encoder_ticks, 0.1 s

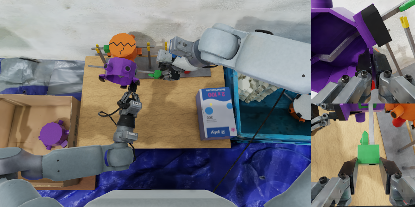R joints 49 51 -91 102 74 -33 -28, 476 -7 438, 11 49 -87, 99 -14 5, 29. L joints 30 -42 65 -113 -21 3 -75, 473 96 400, 99 -14 6, -10 -88 -46, 4. Camera 143 1 1184, 28 1 -96, 0 -100 -2
2601,2629,1014,3204,2884,1669,1725,29,2385,1571,2783,764,1812,2081,1198,4

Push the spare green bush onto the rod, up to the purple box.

2607,2636,1006,3203,2889,1672,1729,0,2385,1571,2783,764,1812,2081,1198,0
